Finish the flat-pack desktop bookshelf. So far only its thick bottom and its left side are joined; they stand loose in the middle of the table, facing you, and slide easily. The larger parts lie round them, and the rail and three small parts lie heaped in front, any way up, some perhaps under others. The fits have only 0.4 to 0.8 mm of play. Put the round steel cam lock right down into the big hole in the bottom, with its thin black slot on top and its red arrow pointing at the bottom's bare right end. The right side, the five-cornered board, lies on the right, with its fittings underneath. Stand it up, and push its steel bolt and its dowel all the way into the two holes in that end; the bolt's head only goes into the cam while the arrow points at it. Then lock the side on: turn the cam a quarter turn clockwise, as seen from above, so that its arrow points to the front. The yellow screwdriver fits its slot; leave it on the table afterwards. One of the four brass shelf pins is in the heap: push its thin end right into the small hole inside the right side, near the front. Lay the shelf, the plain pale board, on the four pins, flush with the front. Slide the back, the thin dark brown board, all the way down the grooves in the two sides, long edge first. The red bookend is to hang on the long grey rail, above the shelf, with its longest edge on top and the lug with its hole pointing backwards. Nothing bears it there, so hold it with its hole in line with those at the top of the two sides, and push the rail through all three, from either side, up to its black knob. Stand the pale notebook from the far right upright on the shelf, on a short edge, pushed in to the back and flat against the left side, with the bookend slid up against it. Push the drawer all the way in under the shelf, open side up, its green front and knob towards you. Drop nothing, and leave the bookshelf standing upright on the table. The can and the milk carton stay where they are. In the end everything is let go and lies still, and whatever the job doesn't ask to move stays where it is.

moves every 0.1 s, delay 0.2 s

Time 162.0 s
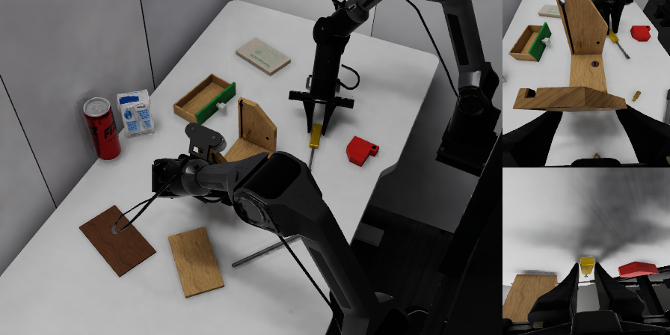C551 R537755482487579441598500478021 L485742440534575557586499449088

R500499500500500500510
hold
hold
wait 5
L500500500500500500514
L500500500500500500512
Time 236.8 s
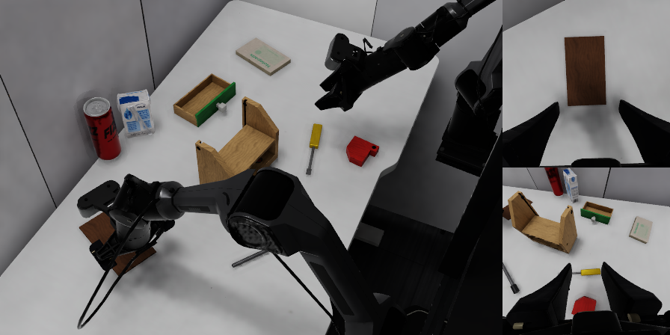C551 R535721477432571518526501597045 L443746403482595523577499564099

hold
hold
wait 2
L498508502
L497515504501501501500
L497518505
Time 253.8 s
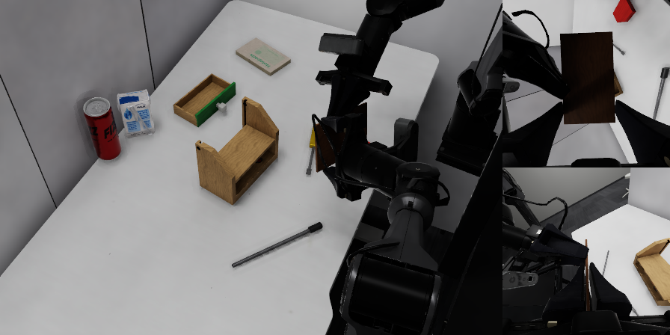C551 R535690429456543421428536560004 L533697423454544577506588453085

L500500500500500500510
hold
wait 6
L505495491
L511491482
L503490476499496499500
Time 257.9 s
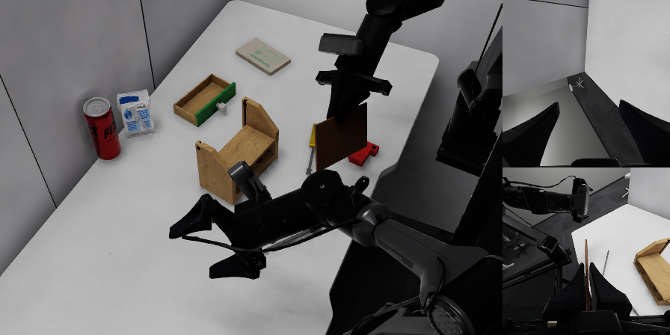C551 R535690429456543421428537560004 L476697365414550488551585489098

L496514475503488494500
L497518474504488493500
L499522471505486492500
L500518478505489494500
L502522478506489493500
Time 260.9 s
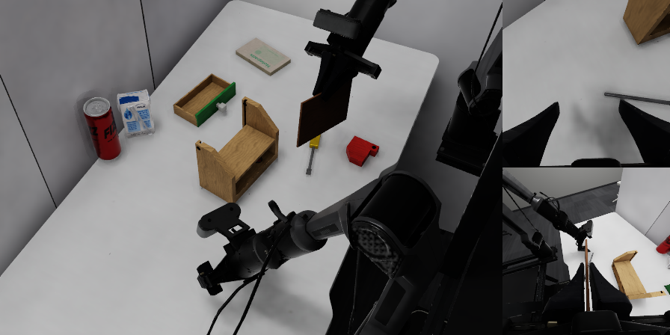C551 R526681438448552432425509565004 L489744395460584536578510561098

R472498517514500508497 L511502539513497502500
R469502516515500509497 L511502540513496503500
R469504514515499509497 L509500538513496504500
R464508515515500511497 L507497539514494506500
R461512515516500512497 L505495541514492507500
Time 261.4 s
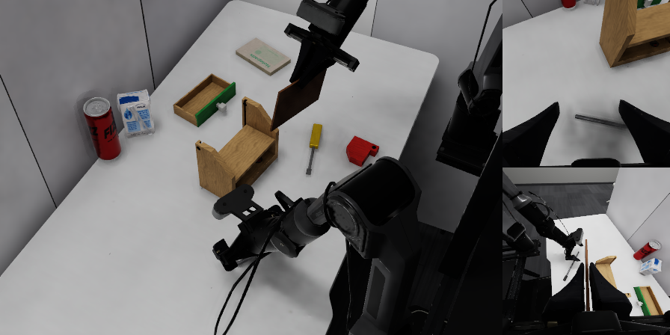C551 R516681443444557441424492565004 L494746410459578548577502563098

R463512513515500511497 L503494537513491507500
R464516512515501511497 L500493530512490508500
R466519510514500511497 L498493525510490510500
R468520509514500511497 L497492521509490510500
R477513507511500508497 L496493513506492507500
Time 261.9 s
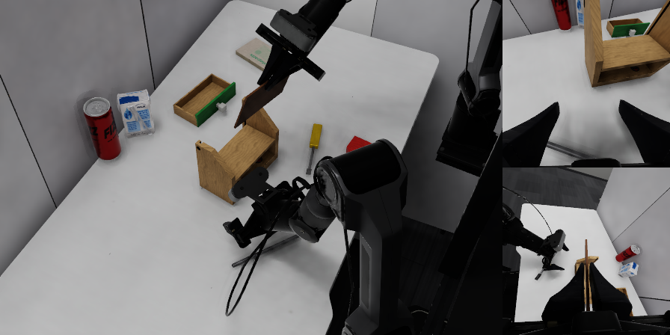C551 R502688448436560451426472561004 L497745425448565555572498570098

R481510505509500507497 L495493508505493506500
R484509504508500507497 L495494505504493506500
R485510503508500507497 L495495505504493506500
R487509503507500506497 L495495504504494506500
R490509502505500505497 L496495503503495505500
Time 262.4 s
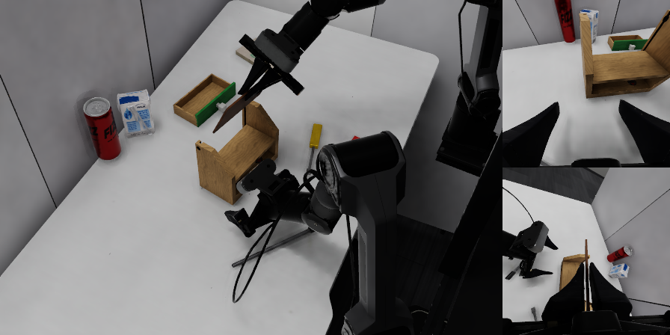C551 R494695450432560458429459557004 L496744430439557554566499575098

R492508502504500504497 L496495502502495504500
R493507501504500503497 L496495501502496503500
R493507501504500503497 L496496501502496504500
R493506501503500503497 L497496501502496504500
R494506502503500503497 L497496501502496504500
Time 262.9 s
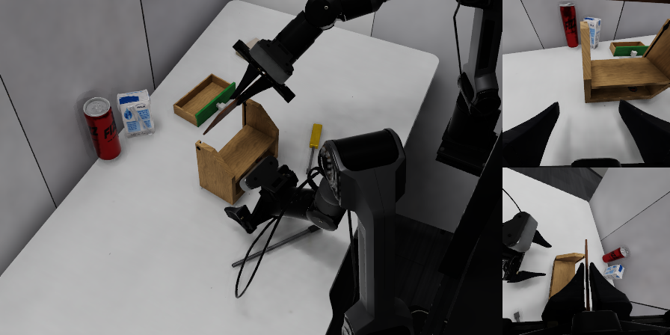C551 R491699450429559461431453554004 L496743432435554553563499578098

R496504501502500502497 L497496499502497503500
R498502501 L497497498501498502500
R499500500 L497497498
L498497498
L498498498
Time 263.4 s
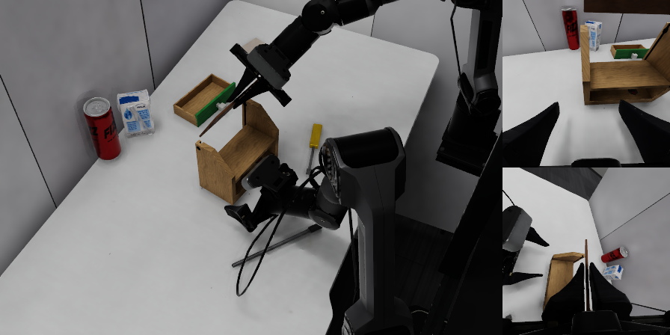C551 R490700451429559462431450553004 L496743432433552553561499579098

L499498499
hold
hold
hold
L500500500500500500460
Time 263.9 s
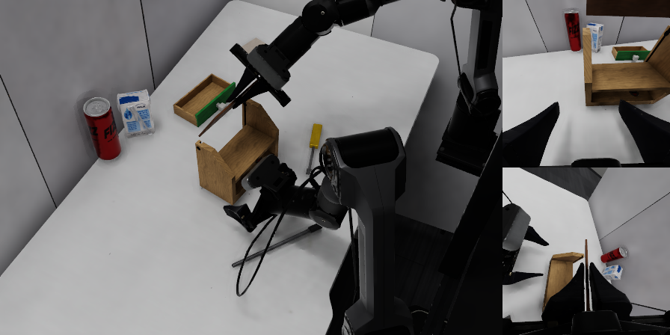C551 R490700451428559463432450553004 L495742432431551552560499580098

L500500500500500500460
L500500500500500500460
L500500500500500500465
L500500500500500500479
L500500500500500500493
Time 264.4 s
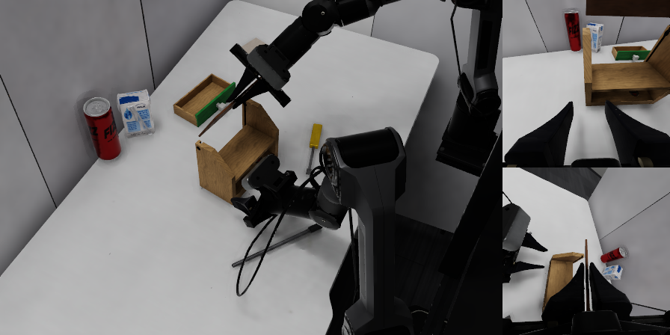C551 R490700451428559463432450553004 L495742432431551552560499580037

hold
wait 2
L494504504
L489507507
L487508507
L489507508
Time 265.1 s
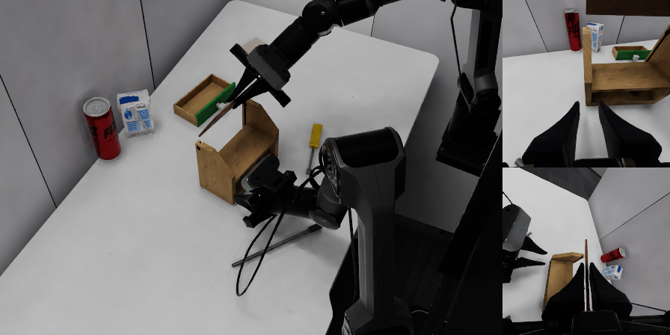C551 R490700451428559463432450553004 L494743433431551552560500580031

L491507508
L492506508
L493506507
L494506506
L495506506
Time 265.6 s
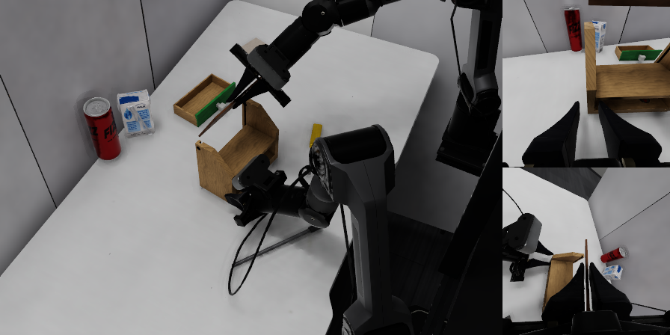C551 R490700451428559463432450553004 L490745435430550551560501580031

L494507506
L496506505
L498505504
L500504502
L500504502
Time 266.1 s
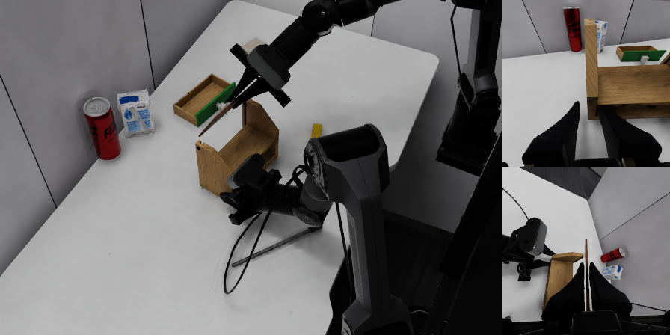C551 R490700451428559463432450553004 L488746437430549552560501580031

L500504501
L500504501
L500503501
hold
hold
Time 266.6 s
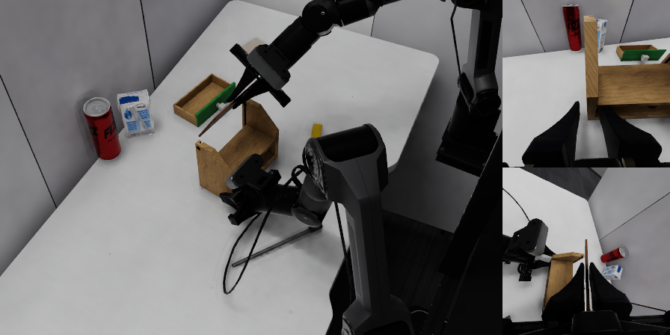C551 R490700451428559463432450553004 L487747437431550552560500580031

hold
hold
L500500500500499500495
L500500500500499500495
L501500500500499500490
L501500499500500500490
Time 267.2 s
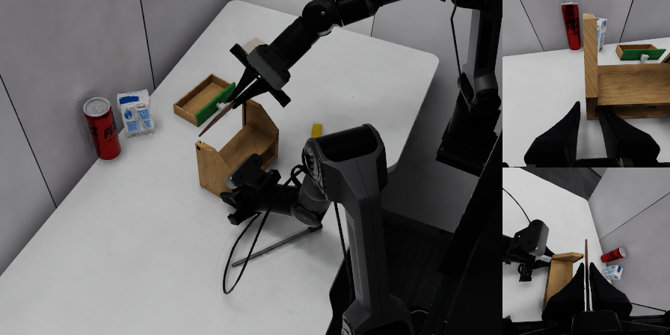C551 R490700451428559463432450553004 L487747437431551552560499580026

L501500499500500500490
L501500499500500500491
L501500499500500500492
L500500499500500500494
L500500499500500500495
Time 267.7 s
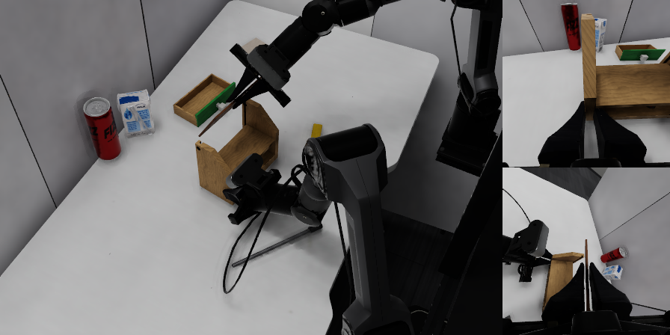C551 R490700451428559463432450553004 L488747437431551552560499580012

L500500499500500500495
L500500499500500500505
hold
hold
hold
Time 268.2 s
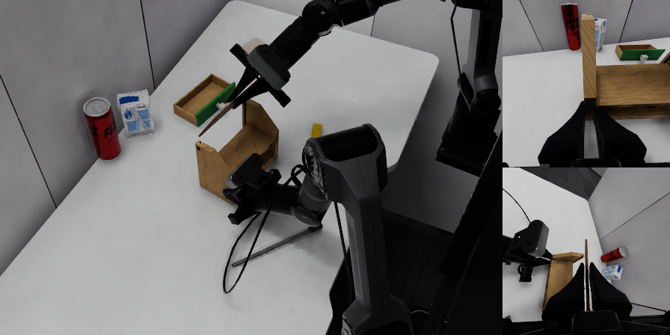C551 R490700451428559463432450553004 L488747437431551552560499580012

R499504501
R499508501501501499497
R499509501
R499509502499502500497
R499509503
R499507501
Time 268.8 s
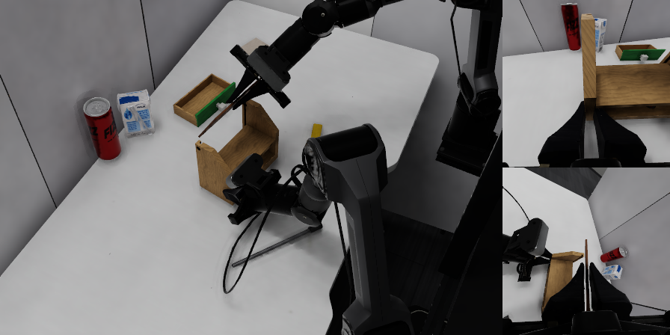C551 R490702451428559464432449553004 L488747437431551552560500580012

R499505499498502500497
R500504499498503499497
R500504499499503499497
R501503501
R501503503
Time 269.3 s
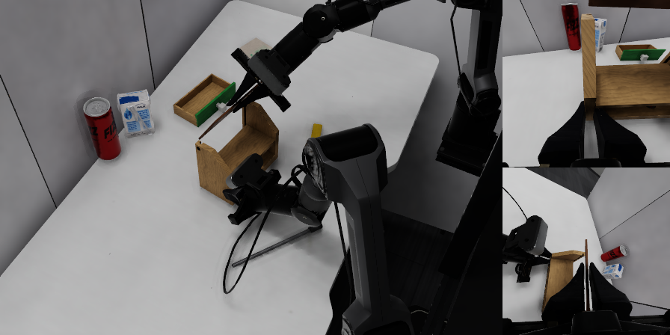C551 R490703451427558464433449555004 L488747437431550552560500580012

R501503504
R501502503
R501502502
R501501502
R501501503
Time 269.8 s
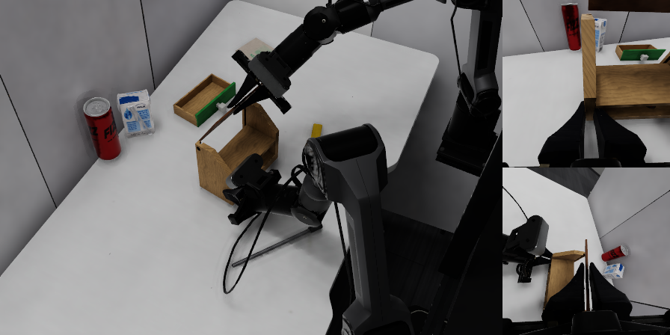C551 R490704450427558465433449554004 L488747437431550552560500580012

R501501502
R500501502
R500501502
R500501502
R500501502
R500501502
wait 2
R500503500501501498497
R500504499502502497497
R499504498502501497497
R499504497503500497497
R499504497503498498497
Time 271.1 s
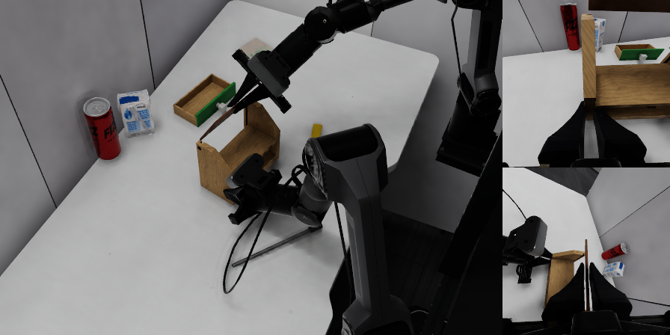C551 R490704451427560467434450556004 L488747437432551553561500579012

R500503496503496499497
R501503495503495499497
R502504495503494499497
R499503497500495495497
R496502499496495490497
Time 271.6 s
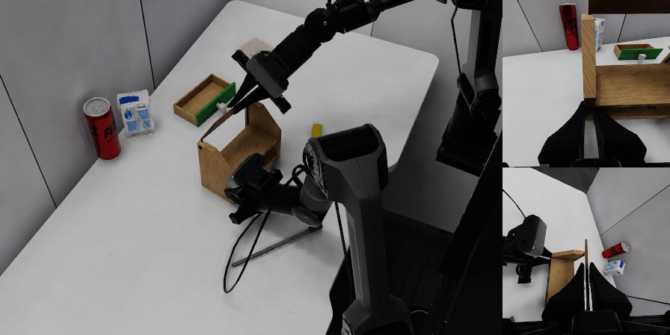C551 R490704451428561467433451556004 L488747438432551553561500579012

R493501502493496487497
R492502502492496486497
R492502501492496487497
R492503502493496487497
R495504500496496491497
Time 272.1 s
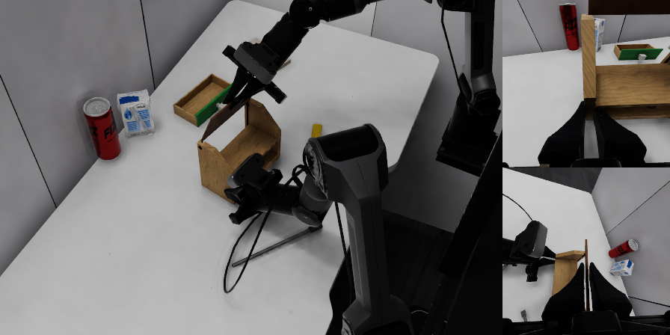C551 R488703453438567458426469560004 L488747437432551553561500579012

R495505499496496491497
R495505500496496491497
R495505500496496491497
R495505500496496491497
R495505500495496490497
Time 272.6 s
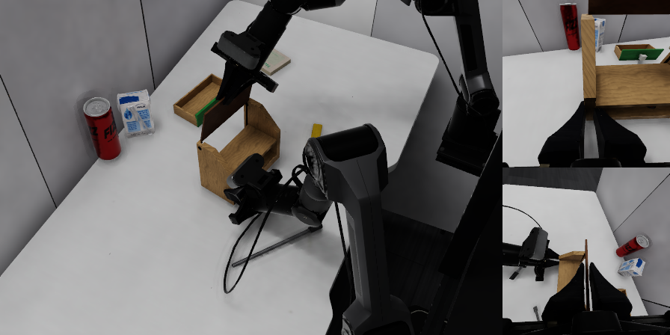C551 R485702455447570451423485562004 L488747437432551553561499579012

R496505500495497491497
R498505498498497494497
R500506497500497497497
R500506496501497498497
R500506496501496499497
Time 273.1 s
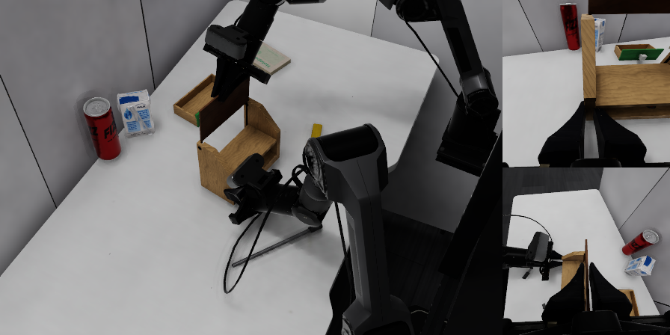C551 R483702456454571446422496562004 L488747437432551553561500579012

R500506496501497499497
R501506496501497499497
R501505497501497499497
R501505498
R500505499
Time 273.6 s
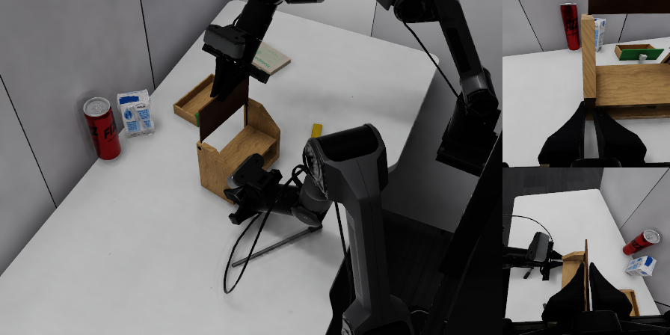C551 R483702456455571446421497562004 L488747437432551553561499580012

R500504499
R500504499
R501504499
R501504499
R501504499
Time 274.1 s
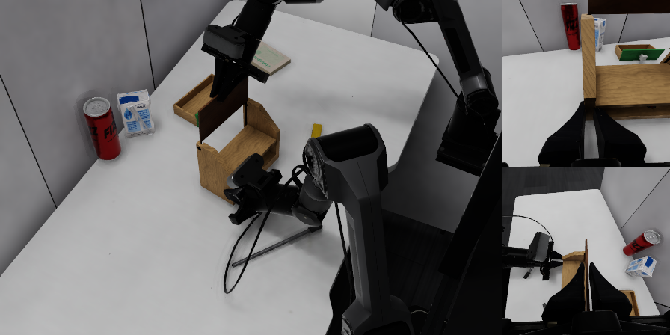C551 R483702456455571446421497561004 L488747437432551552560499580012

R501503500
R501503500
R501503500
R500503500
hold
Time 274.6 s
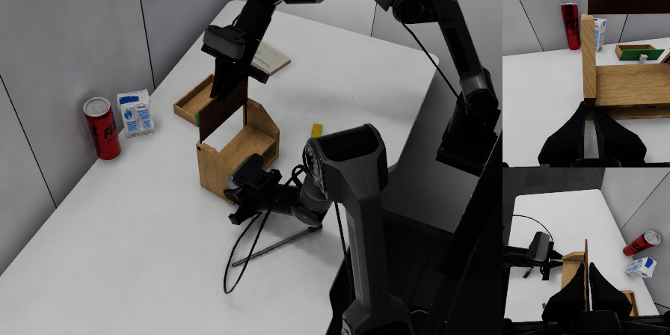C551 R483703455456571445420496559004 L488747437431551552561500580012

R500492500
R500491501
R500491501
R500494501
R500497502
R499499502498501501497
R500501502
R500503502
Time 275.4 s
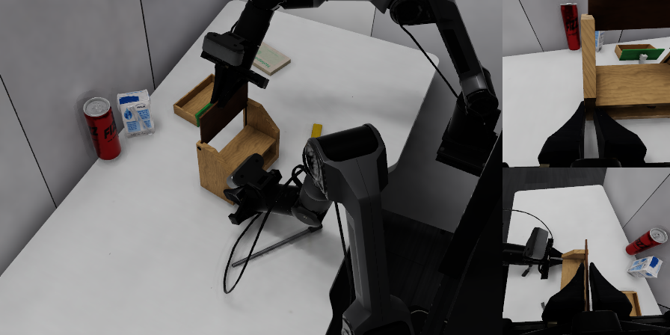C551 R483706455457572446420497560004 L488747437431551552561500580012

R500505502497500500497
R500506502497500499497
R500507502497500499497
R500506502
R499504502
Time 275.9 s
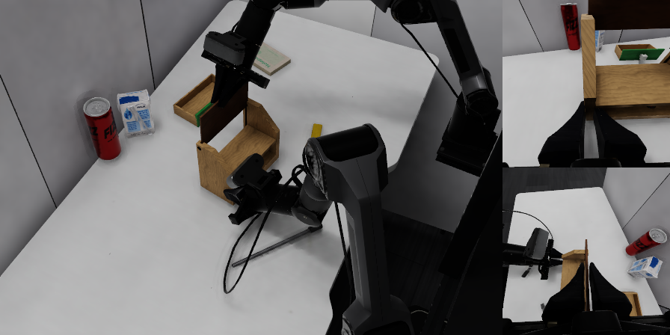C551 R483706456456571444420498560004 L488747437431551552561500580012

R499504502
R499504502
R499503502
hold
hold
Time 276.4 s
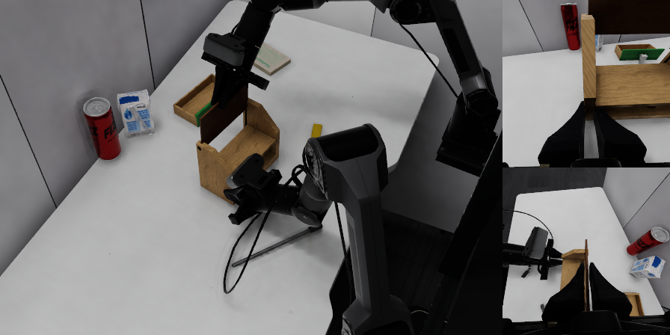C551 R483707456457570443420499560004 L488747437431551552561500580012

hold
R500498501
R500498501
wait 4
R499508500500501500509
R498516500
R498524500
R498527498
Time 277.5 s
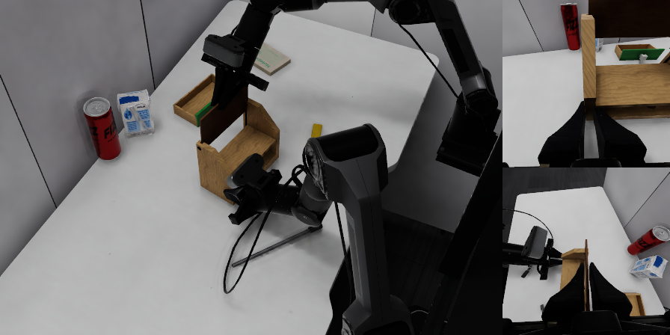C551 R483709456457570443420499560004 L488747437431551552561500580012

R497529498
R497529497
R497526497
R497523497
R497519497
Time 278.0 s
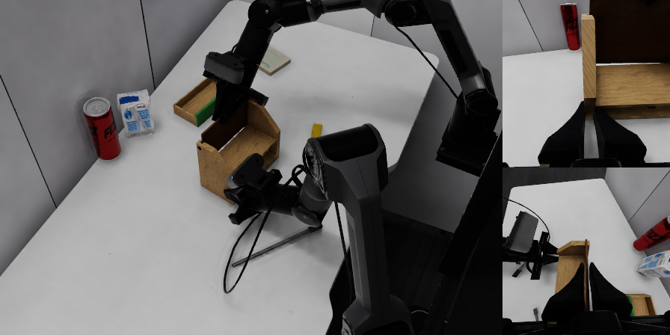C551 R483720456458571443420500560004 L488747437432551553561500579012

R497512498
R498510497
R498509498501500500500
R498510498
R497511497
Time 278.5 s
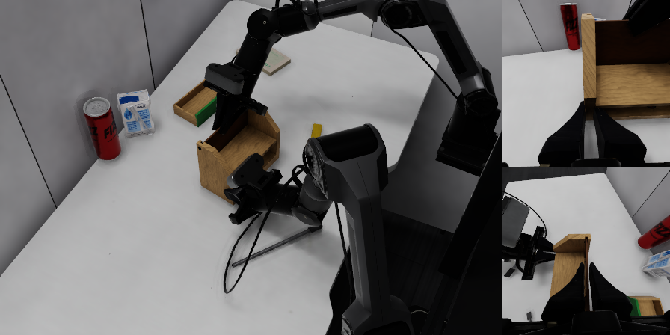C551 R483725456458571443420500560004 L488747437432551553561499579012

R497512497
R498512498
R498509498
R498505498
R498503498
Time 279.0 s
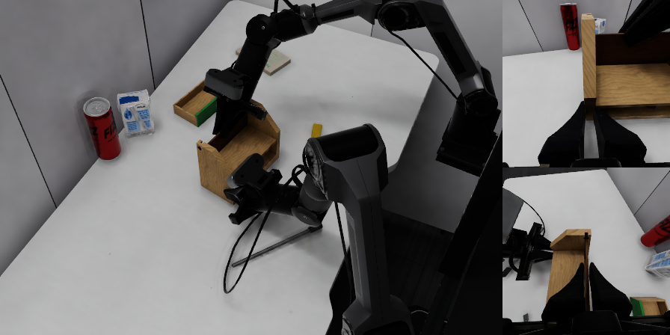C551 R483728456458571443420501560004 L488747437432551553561499579012

R498503497
R498503497
R498502498
R498502498
R498500498
R498499498
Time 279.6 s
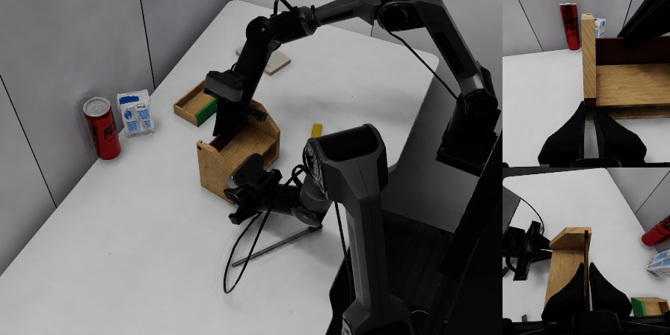C551 R483730456458571443420501560004 L488747437432551553561499579012

R498498499
R498498500
R498498500
R498498500
R499498500
R499498500
R499498500
hold
R499499500500500500514
R499499500500500500514
R500499500500500500507
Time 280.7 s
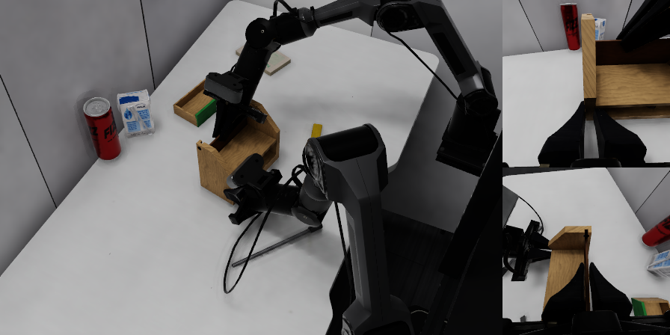C551 R482730456458571444420500560010 L488747437432551553561499580012

hold
R502500499
R502500499
R502500499
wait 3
L500500500500500500518
L500500500500500500518
L500500500499500501511
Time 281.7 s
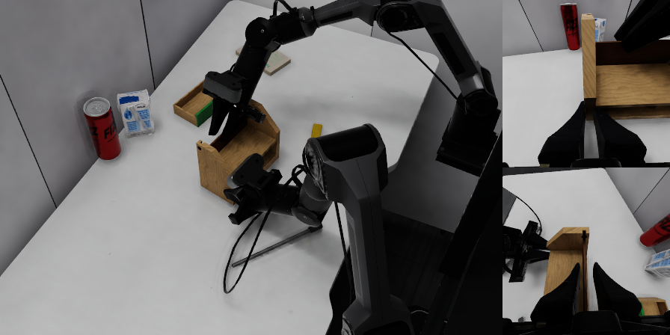C551 R482730456457571444420499561017 L488747437432551552560499580019

hold
hold
L502500502
L502500502
L501500502
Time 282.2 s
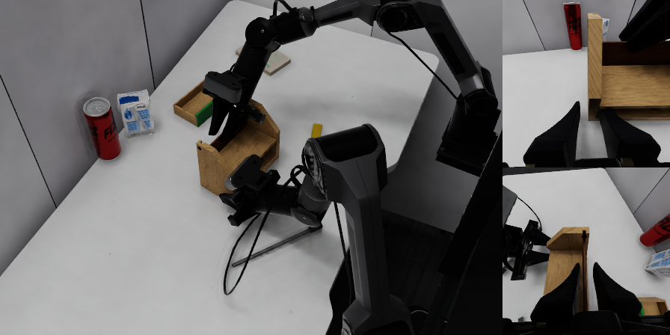C551 R482730456457571444420499561017 L487747437431551551559499581029

hold
hold
hold
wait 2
R504489504500500500540 L508491495
R508479509500500499540 L516483489
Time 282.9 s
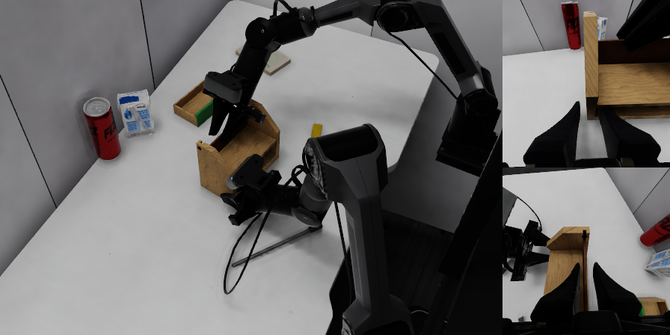C551 R482730456457571444420499561017 L488748437431551552560500580029

R517476506501499497532 L518474482498503498500
R525477501503498495512 L515467478495506496500
R534486495507498494500 L508468475492509494500
R540494490510499493500 L503471474490511493500
R542499486512498493500 L501475473489512493500
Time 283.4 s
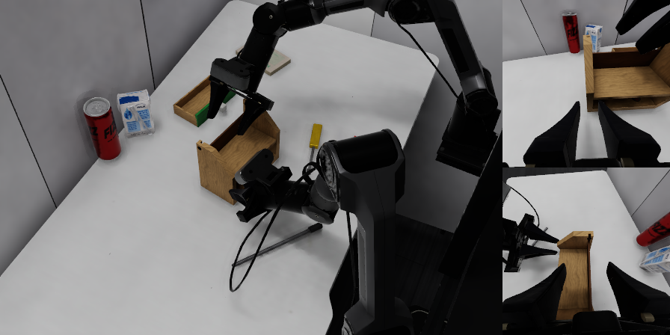C551 R489721457459574447420499560064 L493737432435554554564501576029

R541501489513499494500 L498477473489513494500
R540502494514500496500 L497478473490514495500
R539502497514500497500 L496478473491515495500
R539505501514500497500 L496479475492516497500
R539507504514500497500 L496479479494517498500
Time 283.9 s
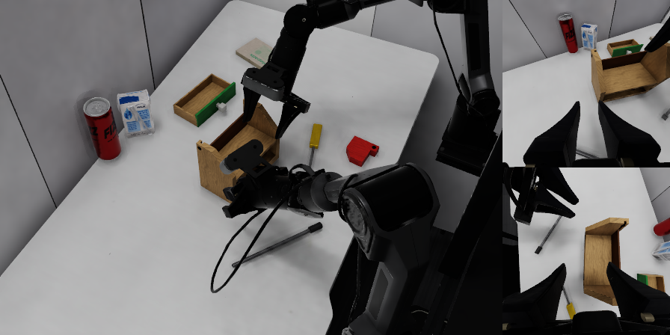C551 R508720452469586460417496556064 L490726421448565555576506565029

R539509507513501497500 L495479481495517498500
R538512509513501497500 L495482484495518499500
R536515511512501497500 L497485486496519499500
R535517513512501497500 L498486488497519499500
R534519514511501496500 L500489490499519498500
